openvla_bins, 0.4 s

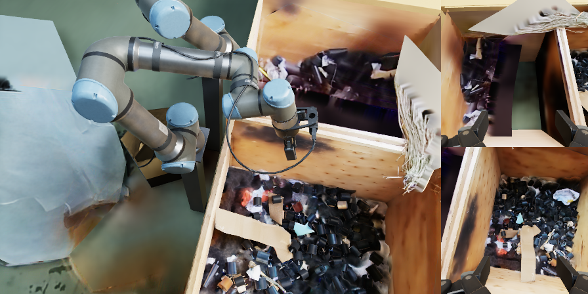R 242 -2 1142, 32 46 83, -6 88 -47, 88. L 342 -589 1276, 47 49 74, -23 87 -43, 87. Camera 2229, 0 -44 -90

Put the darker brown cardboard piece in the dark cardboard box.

150 177 205 126 94 110 255 128 128 128 128 128 128 254
